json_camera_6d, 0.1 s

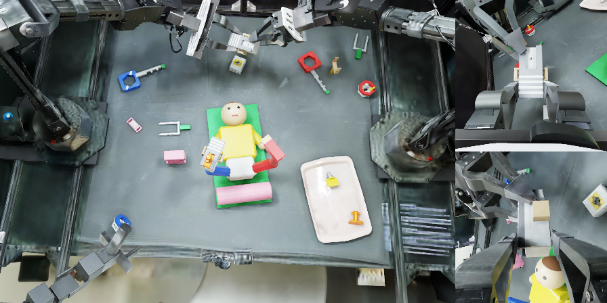R 72 -283 845, -85 10 52, 52 -3 85, 31. L 20 -288 869, 85 18 50, -33 92 23, 31. Camera 909, 1 -28 -96
{"right": {"position": [0.072, -0.283, 0.845], "rotation": [-0.098, -0.995, 0.023, 0.524, -0.032, 0.851], "gripper": 0.031}, "left": {"position": [0.020, -0.288, 0.869], "rotation": [0.414, 0.361, -0.836, -0.326, 0.916, 0.234], "gripper": 0.031}}

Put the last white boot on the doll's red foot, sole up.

{"right": {"position": [0.072, -0.284, 0.844], "rotation": [-0.098, -0.995, 0.022, 0.524, -0.033, 0.851], "gripper": 0.057}, "left": {"position": [0.018, -0.288, 0.871], "rotation": [0.422, 0.351, -0.836, -0.323, 0.920, 0.223], "gripper": 0.000}}
